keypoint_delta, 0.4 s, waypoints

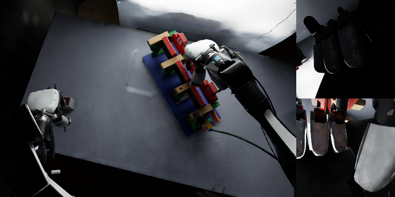R 148 794 284, -56 77 -31, 17 -26 -95, 45, tips 43 108 72, 47 37 78, 26 78 11, 41 75 -2, 54 74 -18. L -288 835 165, 59 79 16, -30 3 95, 39, tips 39 -103 77, 40 -38 79, 23 -72 15, 36 -75 1, 52 -72 -12. Camera 985, 0 97 24, 100 0 0

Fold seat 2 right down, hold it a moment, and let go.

R500500500499502505501499495t500499500i500500500m500500500 L488495508477515500476518486t500501500i500499500
